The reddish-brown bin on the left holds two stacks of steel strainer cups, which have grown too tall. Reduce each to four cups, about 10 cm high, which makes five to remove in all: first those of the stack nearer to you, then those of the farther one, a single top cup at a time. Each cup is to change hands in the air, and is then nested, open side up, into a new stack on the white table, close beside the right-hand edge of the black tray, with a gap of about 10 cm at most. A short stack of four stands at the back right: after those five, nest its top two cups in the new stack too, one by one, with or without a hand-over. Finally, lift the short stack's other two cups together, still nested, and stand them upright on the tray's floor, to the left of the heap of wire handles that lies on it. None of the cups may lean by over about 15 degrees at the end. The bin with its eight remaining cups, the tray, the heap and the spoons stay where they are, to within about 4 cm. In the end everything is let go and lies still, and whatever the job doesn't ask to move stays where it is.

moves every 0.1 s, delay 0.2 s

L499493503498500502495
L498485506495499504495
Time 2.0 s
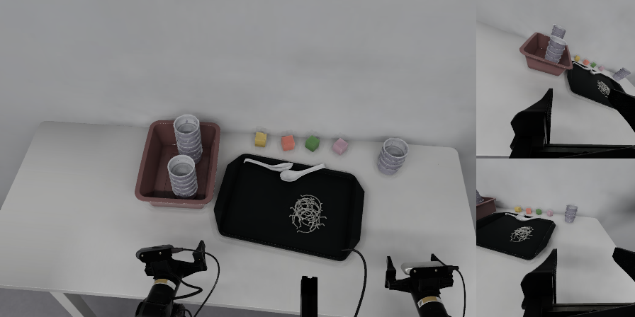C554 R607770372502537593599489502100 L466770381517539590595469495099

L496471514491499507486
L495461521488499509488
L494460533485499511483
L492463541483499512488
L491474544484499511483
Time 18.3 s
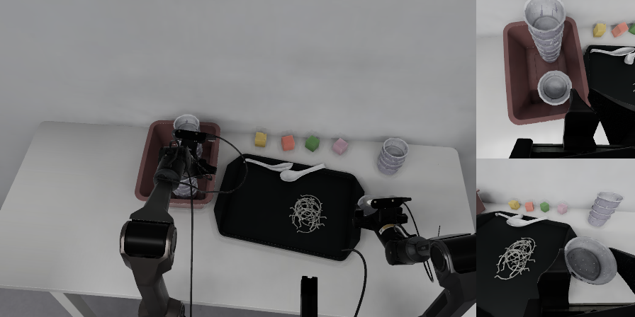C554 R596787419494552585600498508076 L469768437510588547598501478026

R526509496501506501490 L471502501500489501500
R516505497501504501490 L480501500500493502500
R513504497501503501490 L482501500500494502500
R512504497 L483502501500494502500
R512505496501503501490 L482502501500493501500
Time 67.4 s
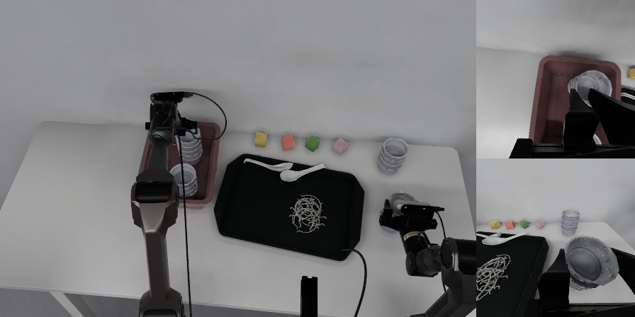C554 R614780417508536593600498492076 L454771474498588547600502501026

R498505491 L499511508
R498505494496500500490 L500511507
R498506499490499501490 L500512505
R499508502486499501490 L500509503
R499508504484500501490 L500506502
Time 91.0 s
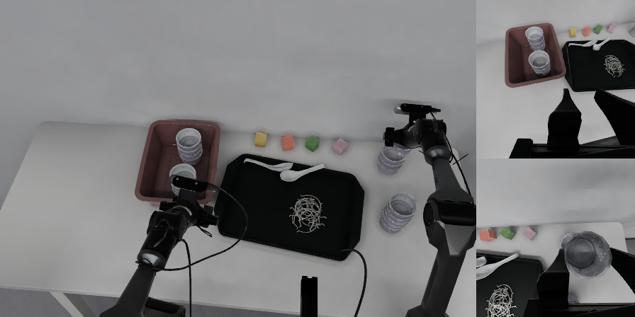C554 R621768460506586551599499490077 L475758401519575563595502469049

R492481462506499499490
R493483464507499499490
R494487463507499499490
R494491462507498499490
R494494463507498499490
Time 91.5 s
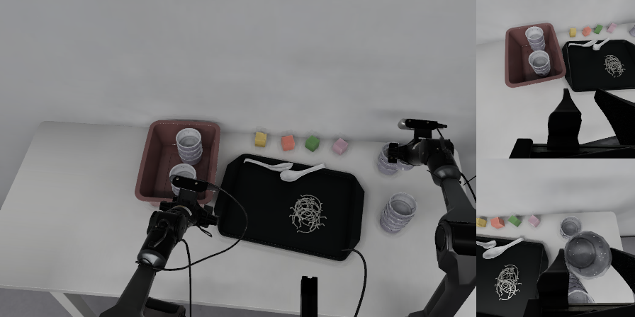C554 R618763443505584554600500490077 L475758401519575563595502469049

R493496464507498499490
R493496467507498498490
R494496471506498498490
R495496477505499499490
R497496482505499499490
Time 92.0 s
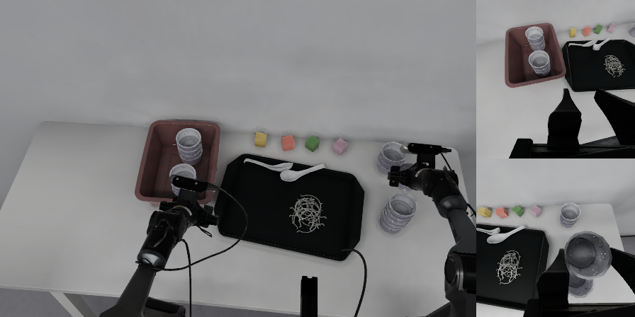C554 R615763426505580559600500491077 L475758401519575563595502469049

R497495486504499499490
R497495489504499498490
R497495491504499498490
R498495493504499498490
R499494494503499499490
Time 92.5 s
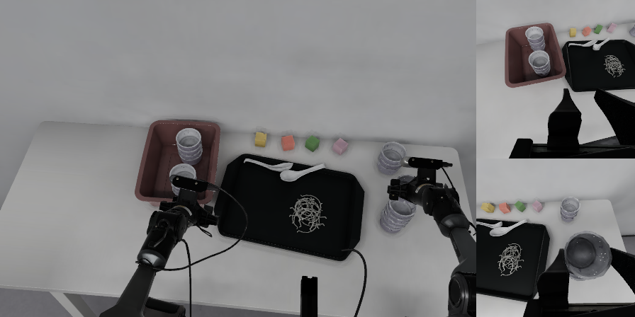C554 R614764418505578562600500491077 L475758401519575563595502469049

R499494494503498499490
R498495493503498499490
R498495496503499499490
R499494499
R499493502
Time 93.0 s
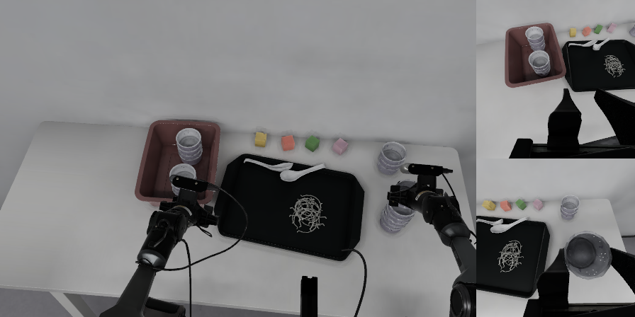C554 R613765415506577563600500492077 L475758401519575563595502469049

R500493502
R500494502
R500494502
R500495502
R499496501
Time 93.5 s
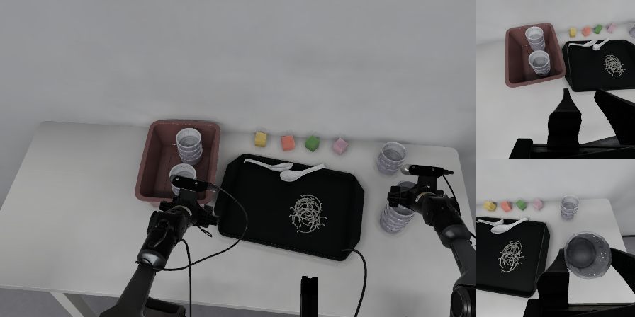C554 R613764414506577564600500491077 L475758401519575563595502469049

R499497501
R500498501
hold
hold
hold
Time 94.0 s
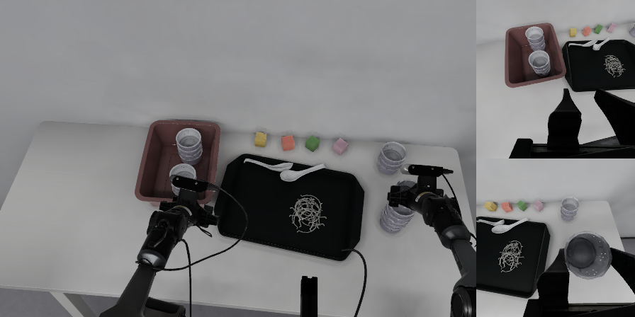C554 R613764415506576565600499492077 L475758401519575563595502469049

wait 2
R500503500
R501507499
R501511497
R501516495
R500518495
R500519496
R501520497
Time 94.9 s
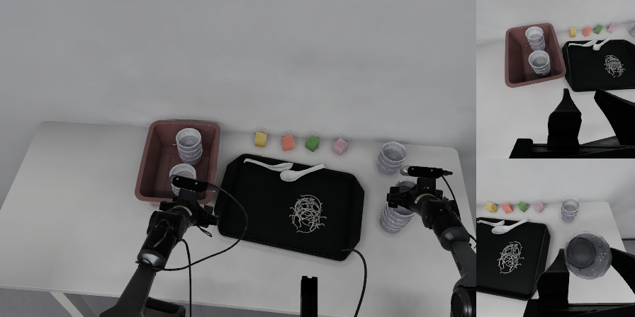C554 R613765415506574566600499492077 L475758401519575563595502469049

R501521497
R501518492497500500490
R501515488497500500490
R501514490492500500490
R501512494488500500490
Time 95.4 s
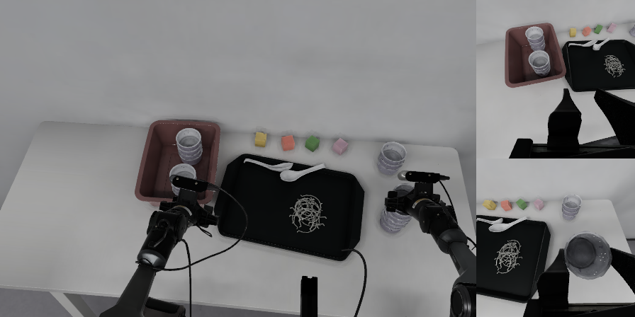C554 R613769414505574567600500493077 L475758401519575563595502469049

R502512498484500501490
R501514499482500501490
R501513499486500501490
R501511500490501501490
R500509499494501501490
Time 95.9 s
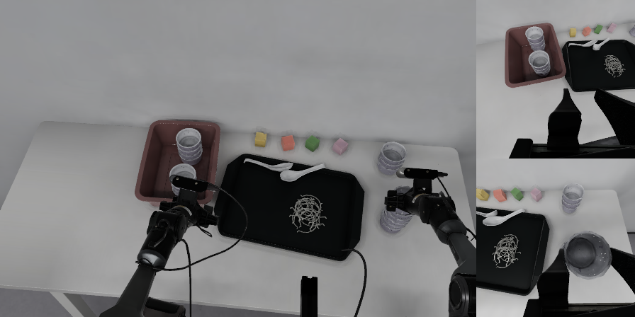C554 R613771414505582557600499493077 L475758401519575563595502469049

R500507498495500501490
R500507497496500501524
R500507496496500501524
R500508496496501501516
R501508496496501501500
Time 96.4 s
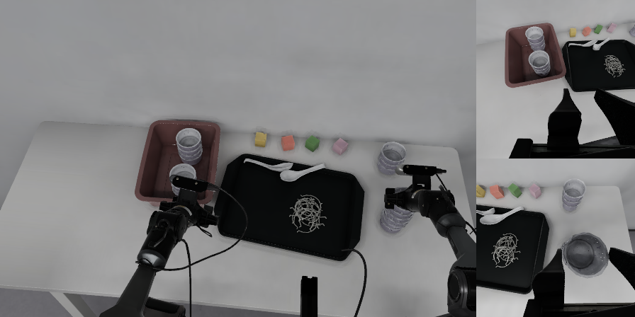C554 R613772415505584554600499493091 L475758401519575563595502469049

R501506496497501501500
R501504497
R500502498
R500492500
R500482501
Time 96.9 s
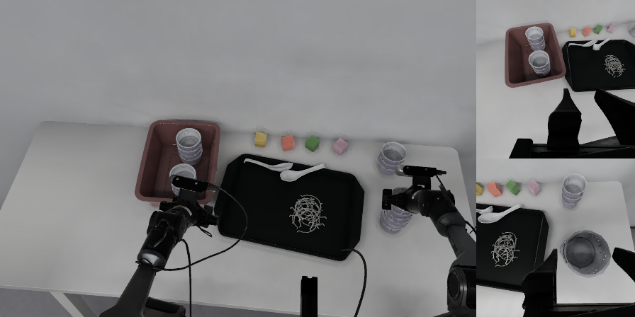C554 R613773415504586552600500492099 L475758401519575563595502469049

R500470504
R500462505
R502469518
R503480530
R503492530
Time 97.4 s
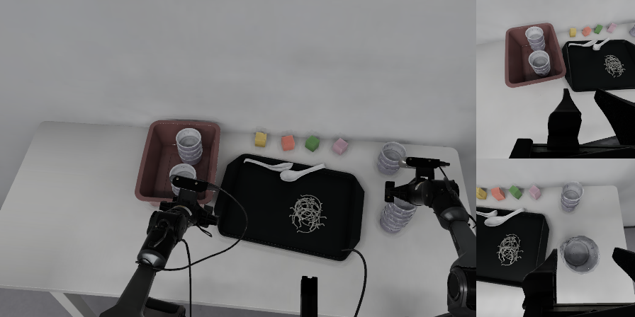C554 R614765416504586550600500492099 L475758401519575563595502469049

R504502532499501500500
R505506536
R506507541
R505505529
R505507528
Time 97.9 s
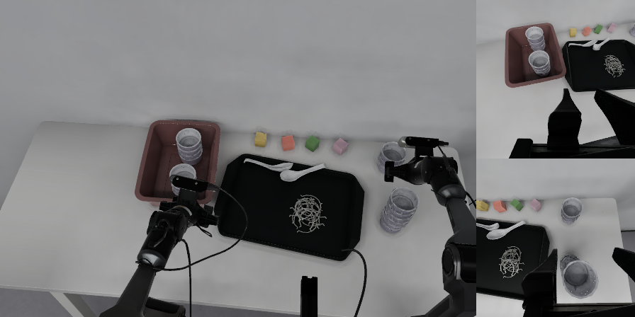C554 R615763431504586550600500492099 L475758401519575563595502469049

R505510532
R505513538
R503510528
R503511528
R504511530
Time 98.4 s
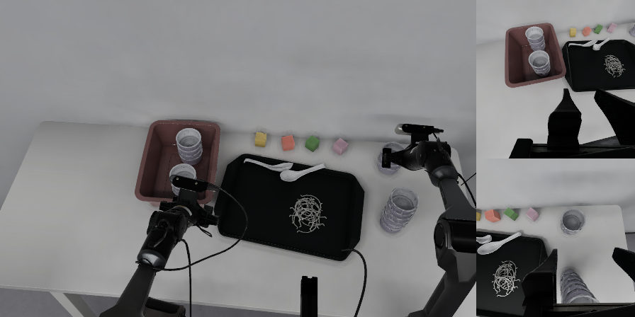C554 R618769444505587549600500491099 L475758401519575563595502469049

R505512532
R504511529
R503508524
R502505520
R502504516
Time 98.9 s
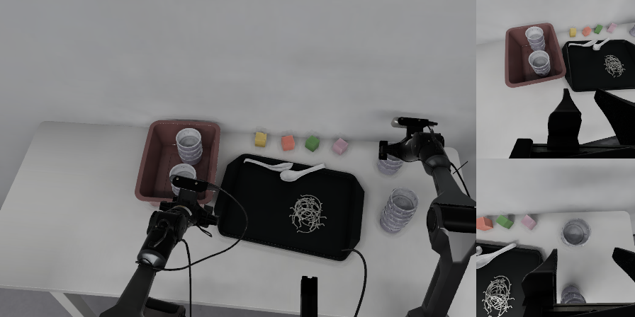C554 R619775455505587549600500491099 L475758401519575563595502469049

R502502513
R502502510
R501501509
R501501508
R501501508
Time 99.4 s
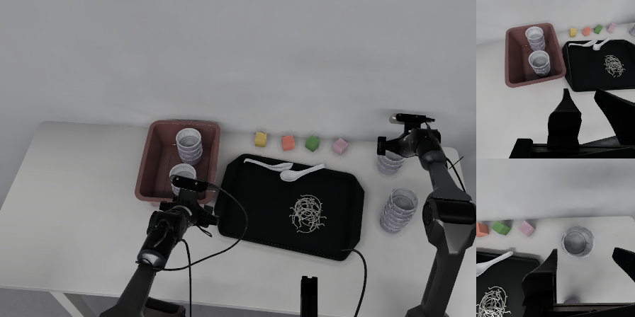C554 R620778461505587549600500491099 L475758401519575563595502469049

R501500507
R501499505
R501497502
R500496501
R500496501
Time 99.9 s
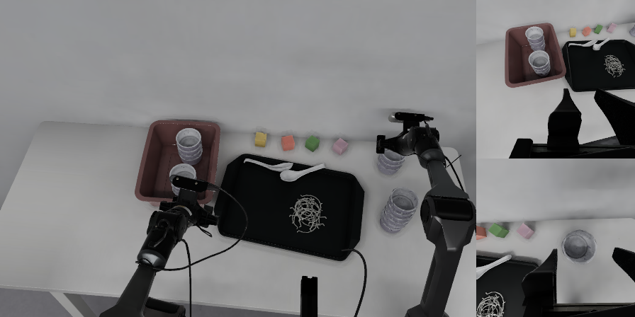C554 R620780464505587549600500491099 L475758401519575563595502469049

R500496501
R500497501
R500497500
R500498500
R500498500
R500498500
R500498500
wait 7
R500506503
R501511505500501499500
R501516507
R500522509
R501523509
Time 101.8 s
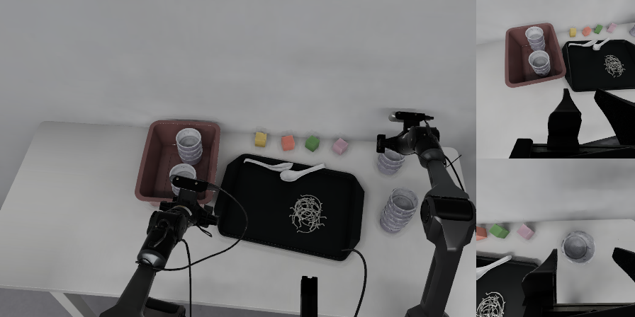C554 R620780464505587550600500491099 L475758401519575563595502469049

R501523508
R501520506
R501520505
R500516503500500499491
R500513501500500499491
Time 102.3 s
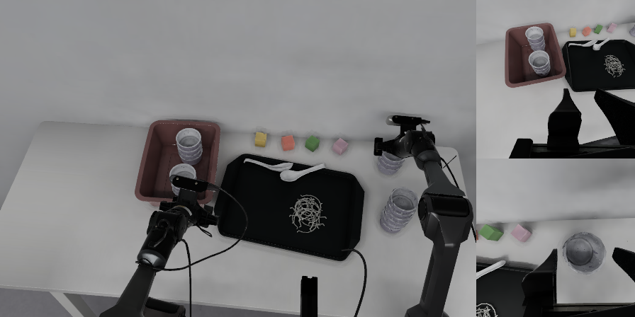C554 R621787467505586550600500491099 L475758401519575563595502469049

R500509500500500499495
R500508501
R500507501
R500506501
R501506500499500500475
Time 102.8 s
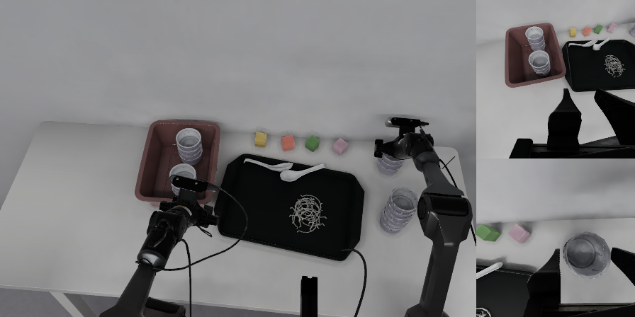C554 R621789467505586551600500491091 L475758401519575563595502469049

R500505499499500500475
R500503500499500500487
R499502500499500500490
R500502500499500500490
R500502500500500500490
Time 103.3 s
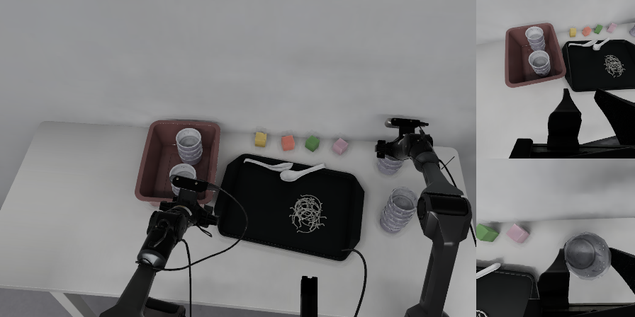C554 R621790467506586551600499491076 L475758401519575563595502469049

R501493500
R500485501
R500471501
R500458501
R500447500
R500438499
R499435491
R497437483
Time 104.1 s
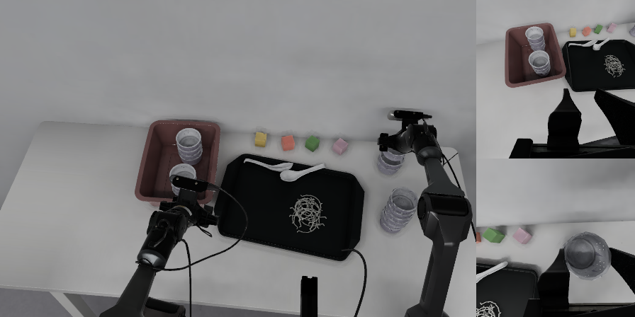C554 R621781468506587549600499490076 L475758401519575563595502469049

R495448471503499500490
R494458464505499500490
R493467461505499500490
R492475462506499500490
R491478461507499500490
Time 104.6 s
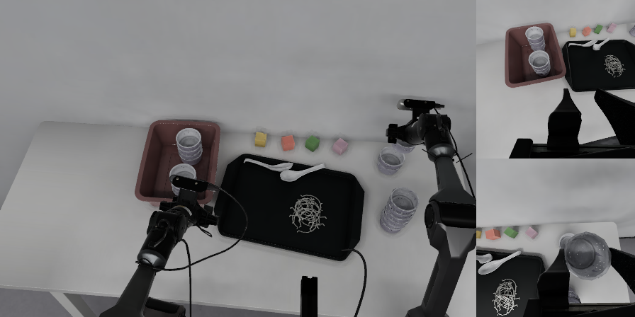C554 R621762458506586550599499490076 L475758401519575563595502469049

R491479462508499500490
R491484461508499500490
R491488460508499499490
R491492460508499499490
R492494461508499499490
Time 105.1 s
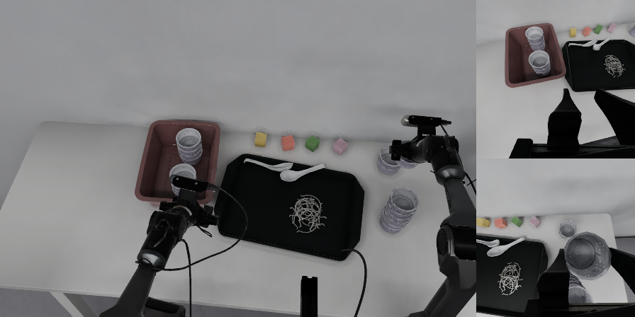C554 R618757441506583555600499491076 L475758401519575563595502469049

R493495464508499500490
R494495468507499500490
R494494474506499500490
R494494479506499500490
R495494483505499500490
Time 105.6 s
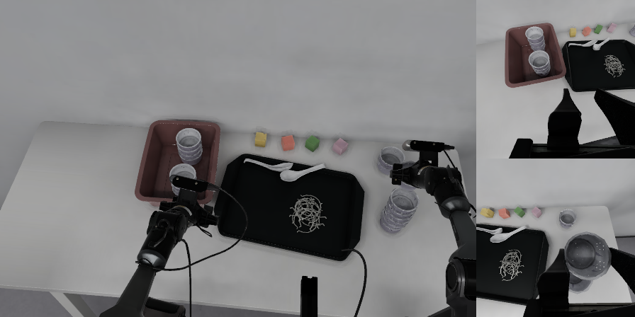C554 R616759425506580560600499491076 L475758401519575563595502469049

R496494487505499500490
R496494489504499500490
R496494491504499499490
R496494492504499499490
R497494492504499500490
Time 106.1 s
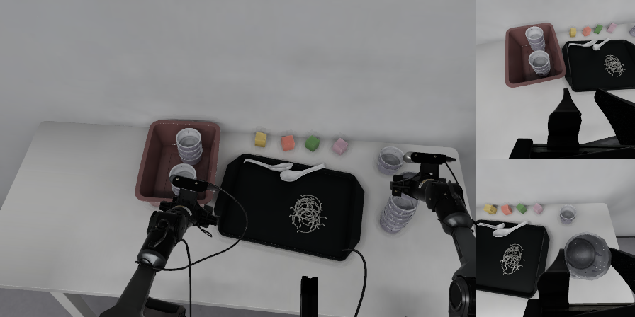C554 R614759418506578562600499491076 L475758401519575563595502469049

R498494492504499500490
R498493494504499500490
R498493497504500500490
R498493499503500500490
R498493500
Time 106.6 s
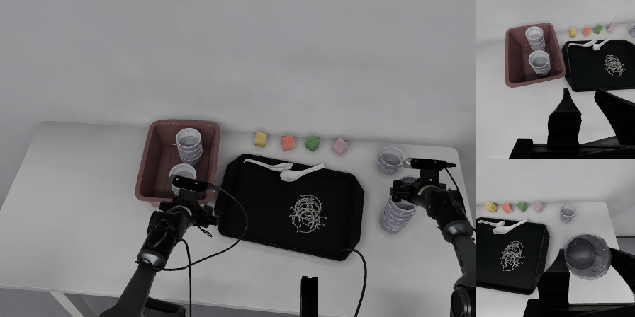C554 R614759415506578563600499492076 L475758401519575563595502469049

R498493500
R498493500503499500490
R498494500
R499496500
hold
